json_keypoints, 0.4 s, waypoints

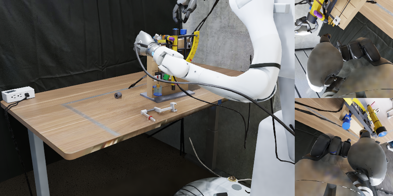R 496 -44 383, -4 4 -100, -99 9 4, 45, tips -85 -136 224, -81 -190 225, -38 -138 130, -17 -140 127, 0 -149 119. L 452 192 325, 42 -89 -18, 91 42 7, 30, tips -56 151 219, -57 192 220, -22 149 125, -2 151 121, 15 158 110. Camera -520 1135 496, 69 -64 -32, -68 -73 0
{"right": {"points": [500.5, -48.6, 502.3, 528.0, -46.9, 381.2, 463.6, -40.9, 383.9], "thumb": [-85.3, -135.8, 224.4], "index": [-81.2, -190.0, 225.5], "middle": [-38.4, -137.5, 129.9], "ring": [-16.9, -139.7, 127.3], "little": [0.0, -149.0, 118.5]}, "left": {"points": [400.7, 298.4, 346.4, 474.3, 202.4, 326.5, 428.8, 181.4, 323.2], "thumb": [-56.1, 150.6, 218.8], "index": [-56.8, 191.7, 220.2], "middle": [-22.2, 148.7, 125.2], "ring": [-1.8, 150.8, 121.5], "little": [14.9, 158.3, 110.5]}}

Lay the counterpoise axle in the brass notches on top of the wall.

{"right": {"points": [496.2, 6.6, 512.4, 519.5, 17.4, 390.5, 452.8, 18.8, 396.3], "thumb": [-84.9, -136.6, 224.4], "index": [-80.9, -189.1, 225.4]}, "left": {"points": [407.3, 312.1, 410.1, 486.4, 221.7, 385.8, 443.0, 200.7, 373.7], "thumb": [-56.2, 150.5, 218.8], "index": [-56.9, 192.1, 220.3], "little": [14.9, 158.4, 110.4]}}
